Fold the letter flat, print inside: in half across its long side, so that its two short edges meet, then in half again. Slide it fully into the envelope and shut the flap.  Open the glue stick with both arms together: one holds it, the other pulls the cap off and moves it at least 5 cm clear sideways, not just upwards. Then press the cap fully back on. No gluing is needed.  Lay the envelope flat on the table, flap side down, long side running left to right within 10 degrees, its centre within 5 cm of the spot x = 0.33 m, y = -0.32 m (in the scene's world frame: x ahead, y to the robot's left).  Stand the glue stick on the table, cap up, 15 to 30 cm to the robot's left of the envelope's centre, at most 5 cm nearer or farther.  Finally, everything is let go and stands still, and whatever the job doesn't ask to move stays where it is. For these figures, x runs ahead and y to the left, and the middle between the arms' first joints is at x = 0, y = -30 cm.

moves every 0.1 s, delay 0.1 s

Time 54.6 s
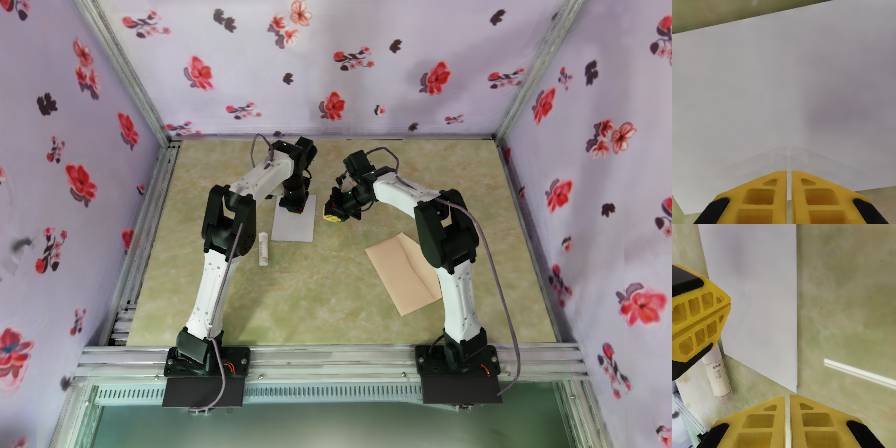C558 R494722390435576500576565498000 L472730400500600501520499598000

R499508497 L495506500
R500506499 L498502500
R500505500
R500505500 L501497500
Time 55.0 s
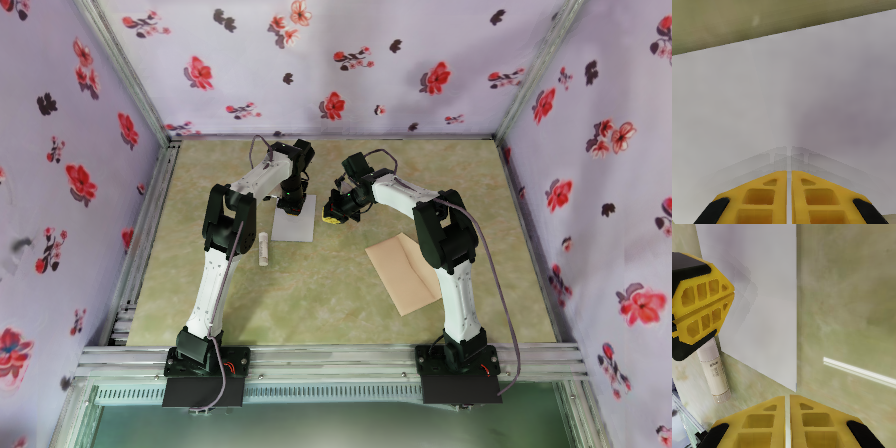C558 R493723389435576499576565498000 L470733400499600499521501598000

R501505499 L501497500
R501505499 L501497500
R501505499 L501498500
R500504499 L501498500
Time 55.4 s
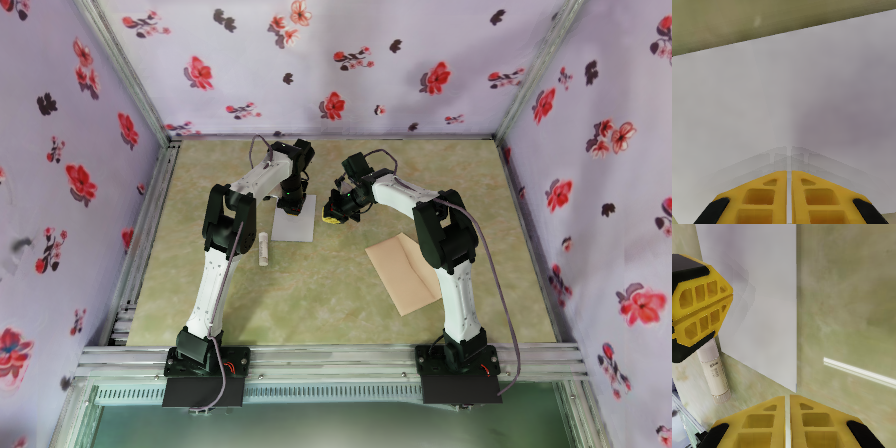C558 R493723389435576499576565498000 L470732400499600499521502598000

R500504500
R501504500
R501504500
R500504500
R500503500
R500503500
hold
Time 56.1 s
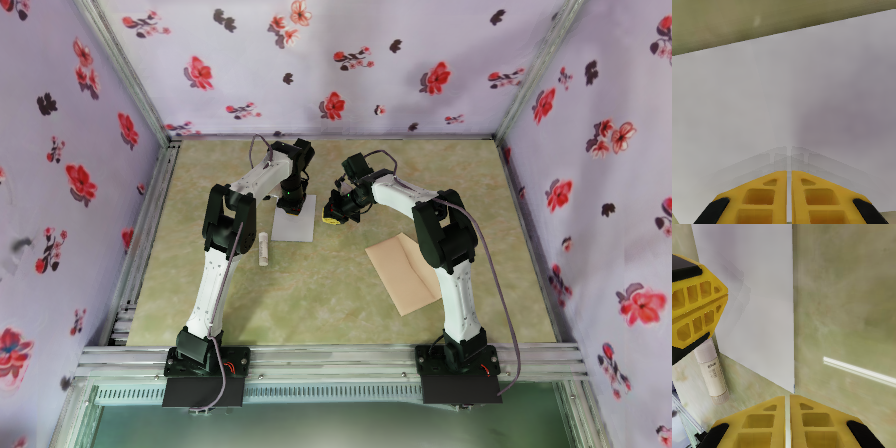C558 R493724389435576499576565497000 L470732400499600499521501598000

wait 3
L500502500
L500505500
L499509500
L499512500
L499514500
L500513500
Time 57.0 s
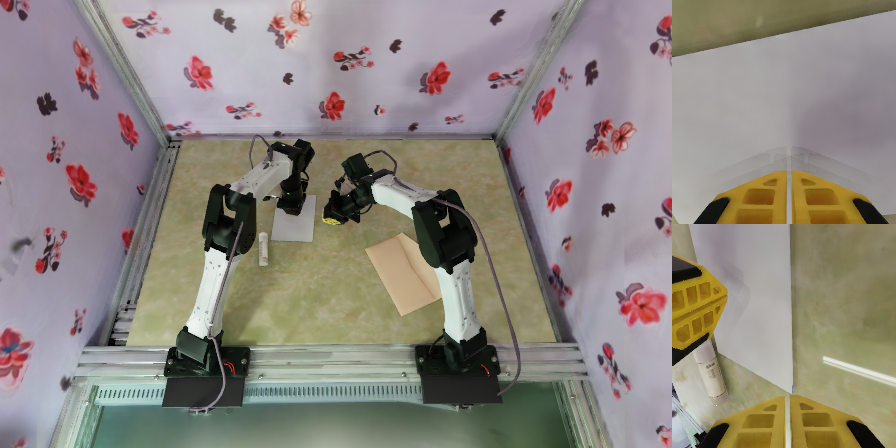C558 R493724389435576499576565497000 L470733399499600498521502598000

L500513502
L501514502
L501514502
L500514501
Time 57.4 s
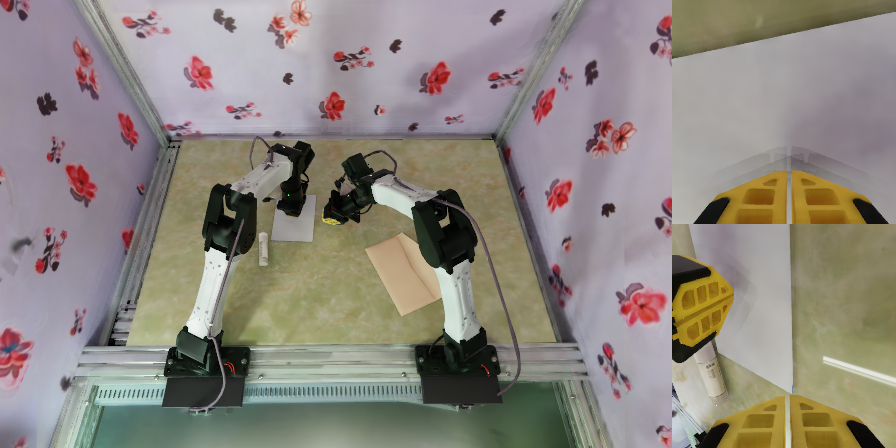C558 R493724389435576499576565497000 L470734399499600498521502598000

L500513501
L500511501
L500510501
L500510501
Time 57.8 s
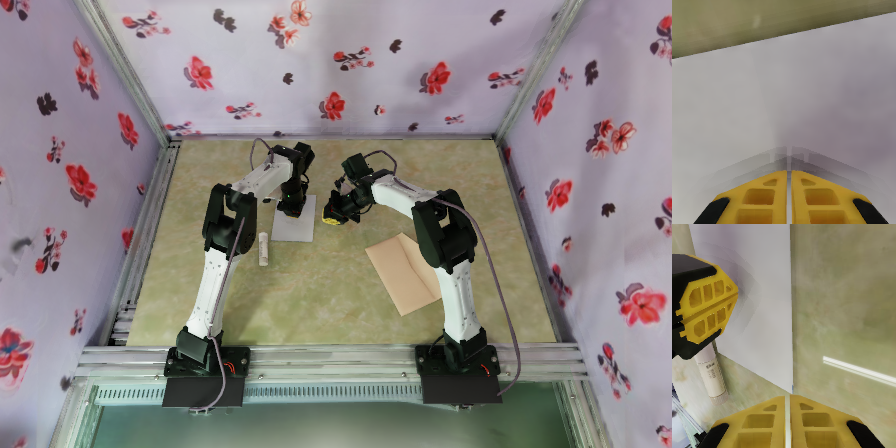C558 R493724389435576499576565497000 L470735399499600499521502598000

L500510501
L500508501
L500506501
L500505500
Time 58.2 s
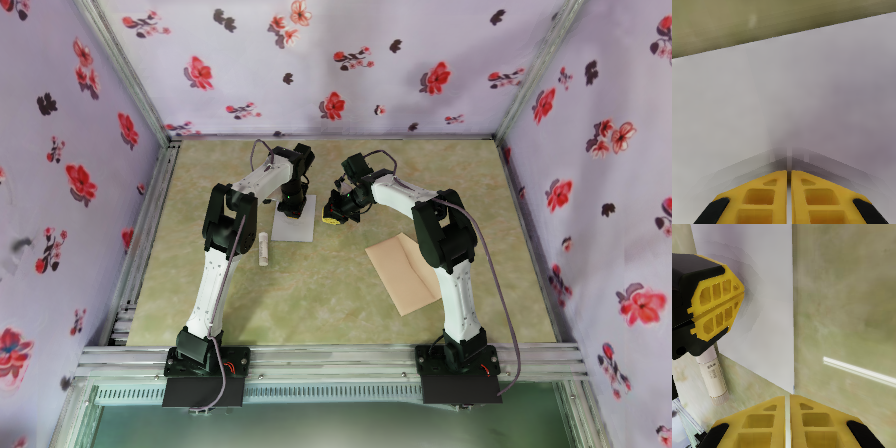C558 R493724389435576499576565497000 L470736400500600499521501598000

L500504500
L500503499
L500503499
L500503499
L500503499
L500503499
L500503499
L500502499
L499502499
L499504498
L499507497498500501500
L496509493497500501500
L494512490496500502500
L489512482496500502500
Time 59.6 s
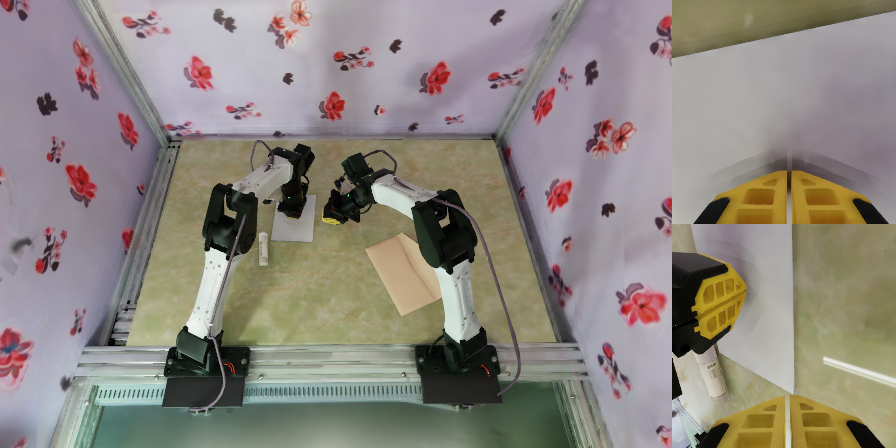C558 R493724389435576499576565497000 L470737400500600500521500598000

L485512477496500502500
L486510478496500502500
L483510474493500503500
L480511468490500504500
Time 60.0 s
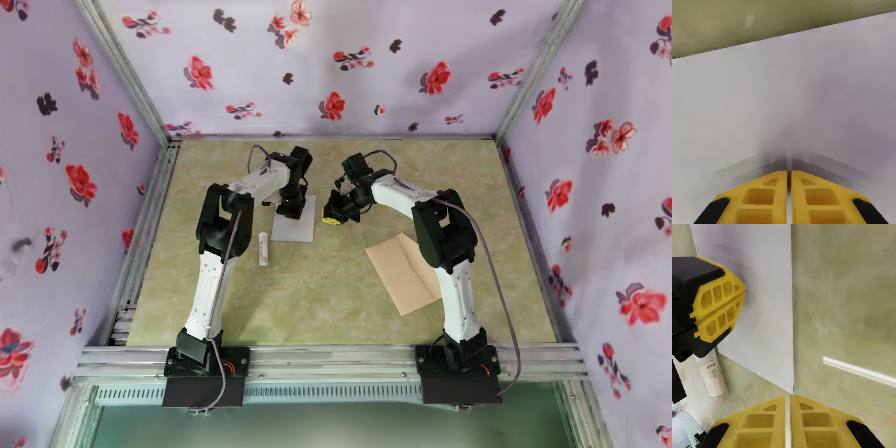C558 R493724389435576499576565497000 L470737399503600507521493598000

L479510466489500504500
L478509466488500505500
L479510467487500506500
L478511465486500506500
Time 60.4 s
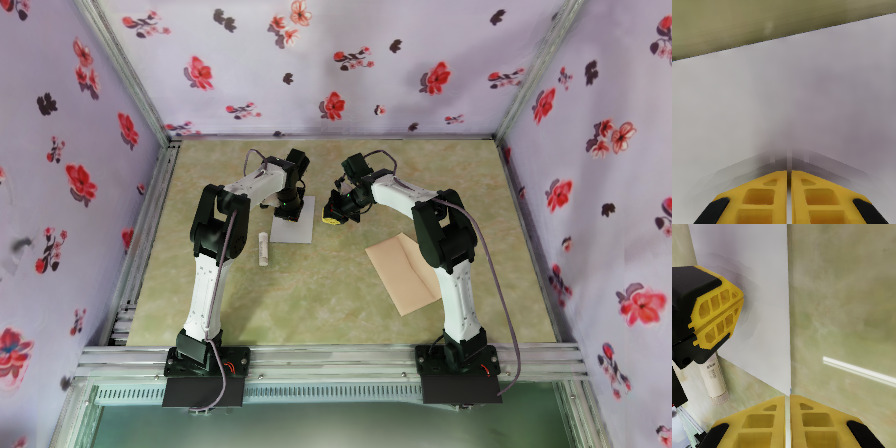C558 R493724389435576499576565497000 L469737398504600509520491597000

L477510463486500506500
L476509462487500506500
L477509464486500507500
L479509468487500507500
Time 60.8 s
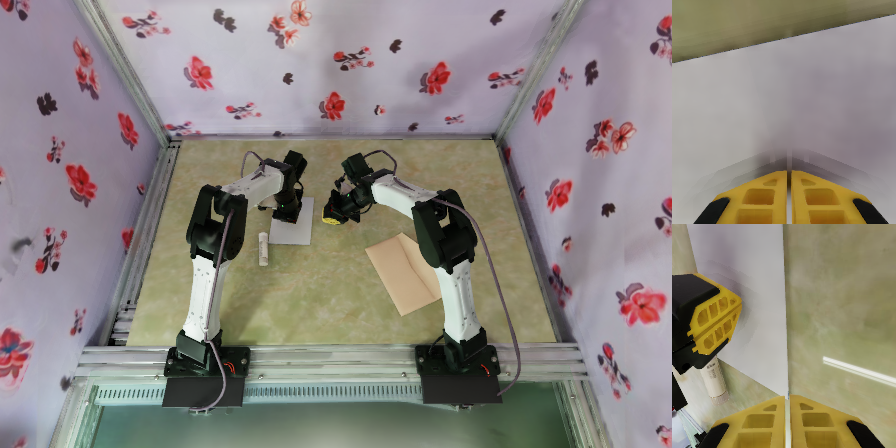C558 R493724389435576499576565497000 L468737396505599509520490597000

L480510469486500507500
L480511469486500507500
L481510469486500507500
L480510469486500507500
L481510469486500507500
L481510469486500507500
R496500505 L482508472487500507500
R491501510 L484505475487500507500
R483503520 L486498479488500507500
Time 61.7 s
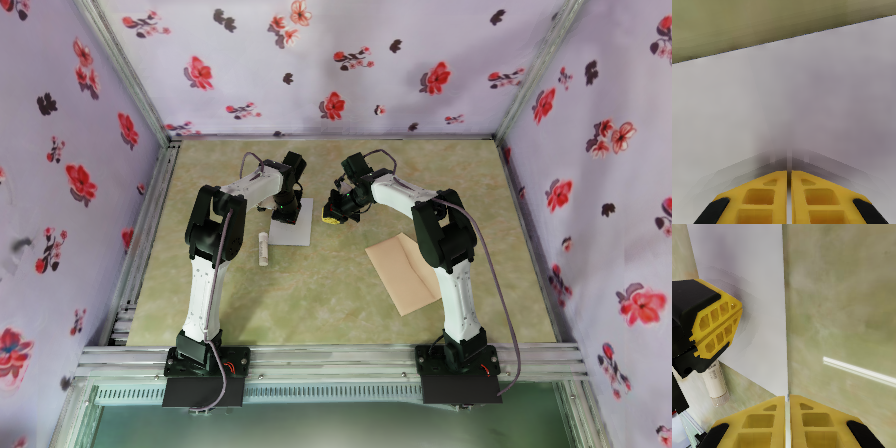C558 R492724391435576499576565498000 L468737396505599509520490597000

R477505526 L489492482488500506500
R480506522 L490490485489500506500
R480508521 L491483486492499505500
R480510521497501498500 L492476487494499504500
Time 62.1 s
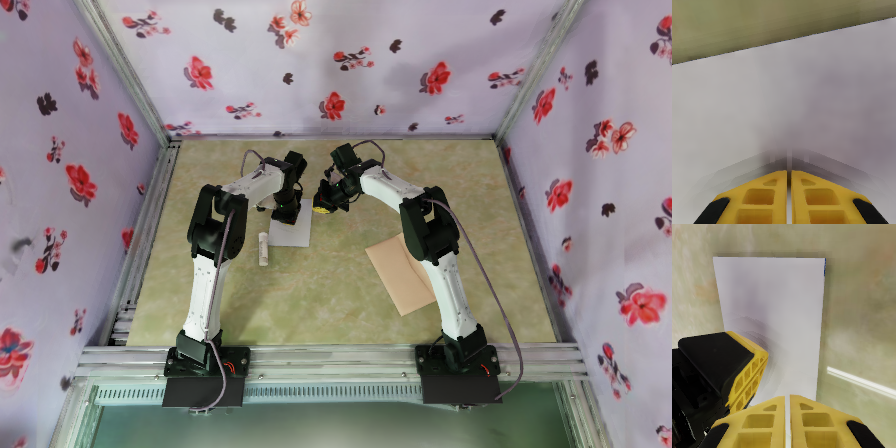C558 R484725400434575500575566499000 L467737394502600502520497598000

R481510521498501498500 L493473489497499503500
R486515515497501498500 L494468482501495502500
R490520509496501497500 L494463475506492501500
R495519505496501498500 L493463467510489500500
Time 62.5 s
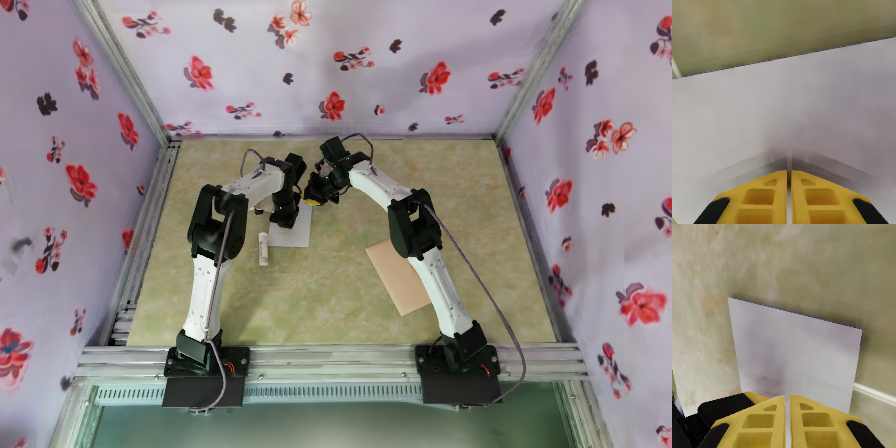C558 R477727407434575501575566500000 L464736387500600496518504598000

R499516501497501498500 L496464473513489499500
R502512497497500498500 L501468485516490498500
R501508498 L502473494516490498500
R501507499 L502476502513492499500
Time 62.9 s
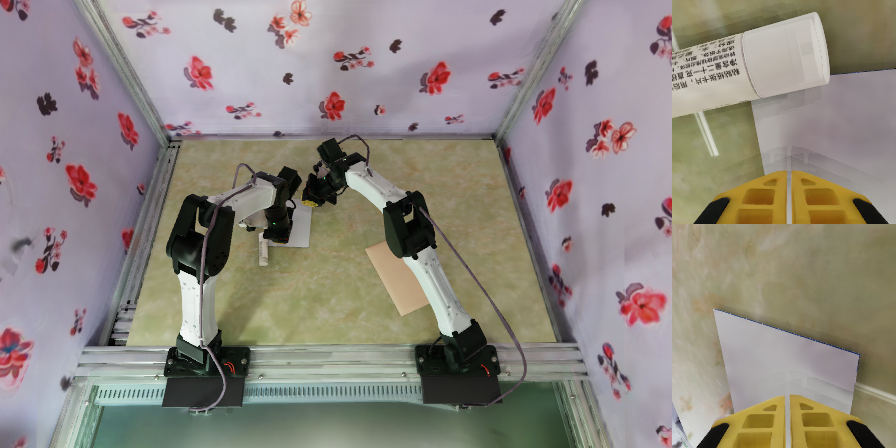C558 R477731408435576500576565498000 L463733375500600500509500600000

R501506499 L502478504512494499500
R501505499 L503480505512495499500
R501505499 L501481501511495499500
R501505499 L502480502511496499500
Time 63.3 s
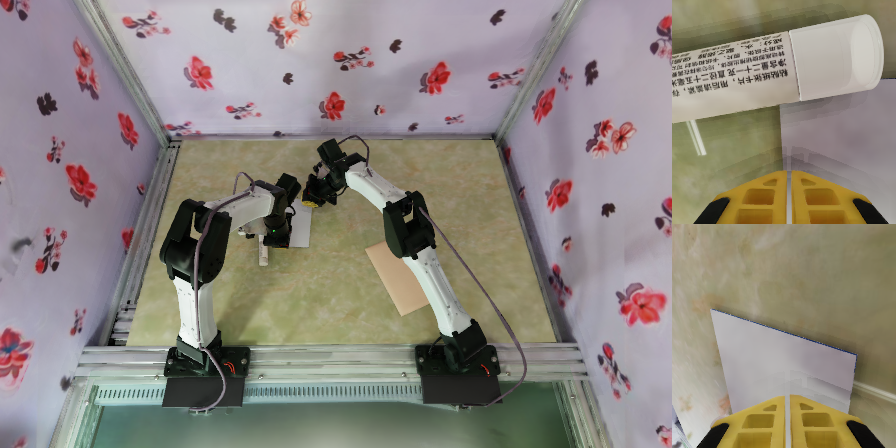C558 R477731408435576499576565498000 L462735372499600503505497600000

R501505499 L502479505511496499500
R501504499 L502481507510497499500
R501503499 L503483509509498499500
R500502499 L503482509509498499500
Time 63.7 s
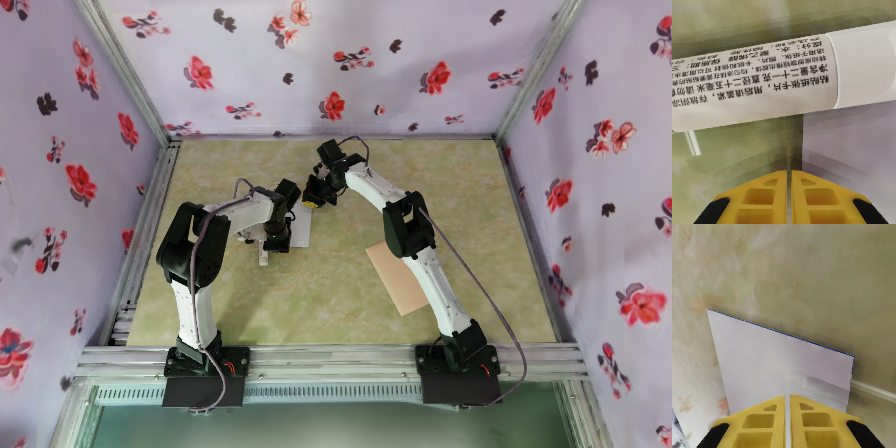C558 R477732408436577499577564498000 L462736371500600505502495600000

R500502499 L503481509509499500500
R500502499 L502480508508499500500
R500502500 L502479508508499500500
R501502500 L501479508507499500500
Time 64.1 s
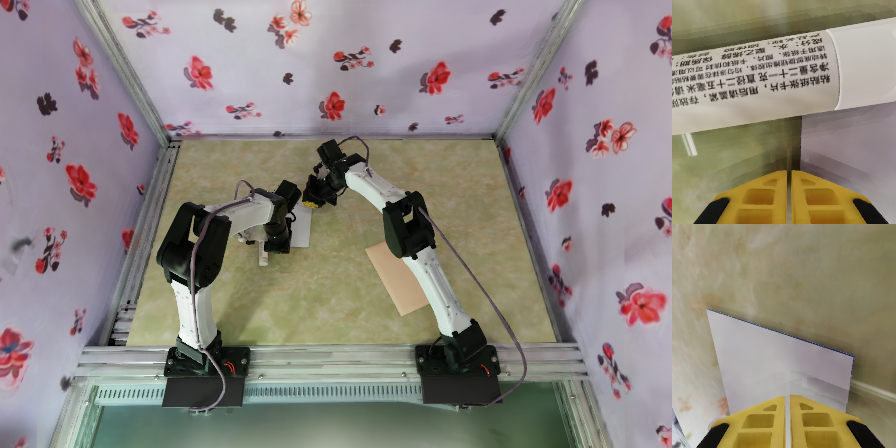C558 R477732408436577499577564497000 L463736371500600506502494600000

L501479508507499500500
L501480507506499500500
L501484505505499500500
L501491503
